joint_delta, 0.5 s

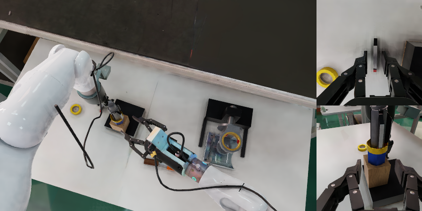R joints 51 -63 -65 71 -31 -22 -27, 436 142 135, 41 87 -27, 91 -42 1, 56. L joints -103 79 135 -19 52 60 -87, 531 286 17, 14 7 -99, -7 -99 -8, 25. Camera 232 5 931, 34 7 -94, 20 -98 0

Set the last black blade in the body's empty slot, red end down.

R500500500500500500500501 L500500499501500502502475
